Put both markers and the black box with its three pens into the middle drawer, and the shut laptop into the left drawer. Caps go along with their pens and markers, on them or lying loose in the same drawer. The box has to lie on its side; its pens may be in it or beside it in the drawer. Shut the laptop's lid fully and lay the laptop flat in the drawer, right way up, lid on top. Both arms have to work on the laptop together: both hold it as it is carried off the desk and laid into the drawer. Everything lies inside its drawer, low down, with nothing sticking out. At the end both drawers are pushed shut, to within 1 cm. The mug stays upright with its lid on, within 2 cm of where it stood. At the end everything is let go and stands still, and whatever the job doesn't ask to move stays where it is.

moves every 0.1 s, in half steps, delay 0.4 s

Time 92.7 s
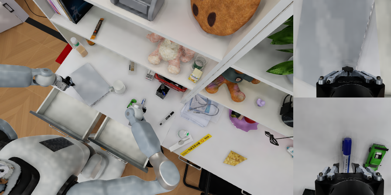C577 R493789300512594531406502533033e524688201 L370786341514597521447525419000e297647308

Re502490508 L498510496
Re502490508 L499504498
Le506494504
Le506494504
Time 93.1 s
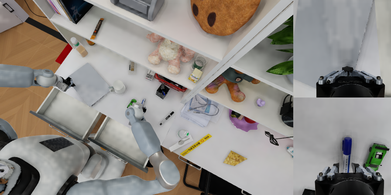C577 R493790300512594531406502533033e524688202 L369789341513597521447525419000e299647310

hold
hold
hold
R500502500 L499502498
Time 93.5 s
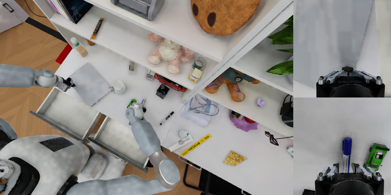C577 R493790300512594531406501533033e524687202 L369790341513597521447525419000e299647311

R500504500 L499504498
R500506500 L500508500
R500506500 L500508500
R499508498 L502506499
R498508496 L502506499e518490509
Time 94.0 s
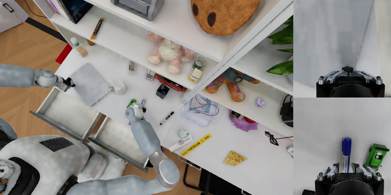C577 R493791300512594531406502533033e524687202 L369790341513597521446524419000e300646311

R498510496 L502506499e520488510
R499510498e502490508 L498506501
R499510498e502490510 L498506501
R500500500 L500500500
